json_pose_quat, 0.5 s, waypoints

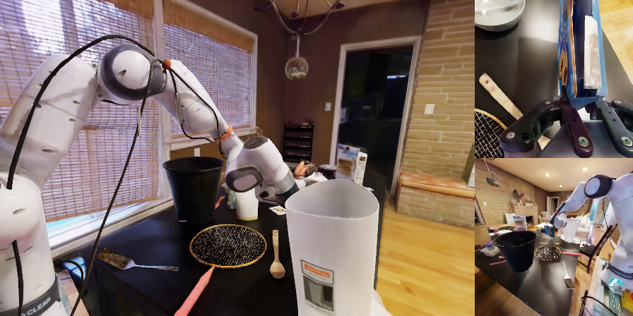R 705 -234 160, 56 -18 -81, -15 -98 12, 23. Camera 8 -600 539, 70 68 -22, 70 -71 1
{"arm": {"position": [0.705, -0.234, 0.160], "rotation": [0.080, 0.949, -0.051, 0.302], "gripper": 0.023}}

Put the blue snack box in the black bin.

{"arm": {"position": [0.691, -0.217, 0.187], "rotation": [0.065, 0.956, -0.017, 0.285], "gripper": 0.000}}
